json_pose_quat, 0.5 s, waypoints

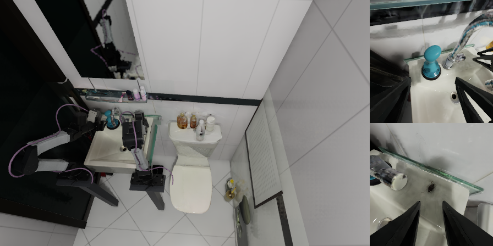R 399 -104 166, 65 34 -68, 47 -88 0, 39. L 335 128 268, 79 -21 -58, -26 -97 0, 82. Camera -338 -482 1302, 56 4 -83, 7 -100 0
{"right": {"position": [0.399, -0.104, 0.166], "rotation": [0.096, -0.889, -0.220, -0.390], "gripper": 0.039}, "left": {"position": [0.335, 0.128, 0.268], "rotation": [0.062, 0.881, -0.116, 0.454], "gripper": 0.082}}

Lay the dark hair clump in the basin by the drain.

{"right": {"position": [0.441, -0.082, 0.121], "rotation": [0.093, -0.889, -0.219, -0.391]}, "left": {"position": [0.412, 0.107, 0.244], "rotation": [0.061, 0.881, -0.116, 0.454], "gripper": 0.081}}
